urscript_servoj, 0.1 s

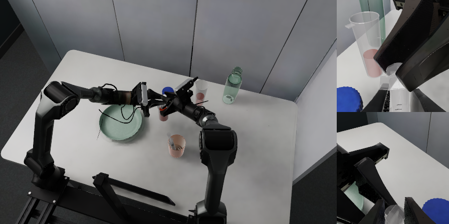R joints 16 114 -58 -64 -49 41, 414 -30 174, 45 83 -31, 86 -50 -7, 17. L joints -21 122 -62 59 -52 -32, 411 -15 143, 40 -87 -30, -91 -42 0, 16. Camera -209 -231 1119, 50 15 -85, 29 -96 0
servoj([0.2815, 1.9935, -1.0144, -1.1253, -0.8469, 0.7142]) # right
rq_move(210) # right
servoj([-0.3698, 2.1278, -1.0855, 1.0335, -0.8999, -0.5546]) # left
rq_move(212) # left

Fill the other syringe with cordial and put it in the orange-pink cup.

servoj([0.2843, 2.0404, -0.9977, -1.0829, -0.8758, 0.6425]) # right
rq_move(255) # right
servoj([-0.3672, 2.1782, -1.0686, 0.9845, -0.9576, -0.4890]) # left
rq_move(255) # left
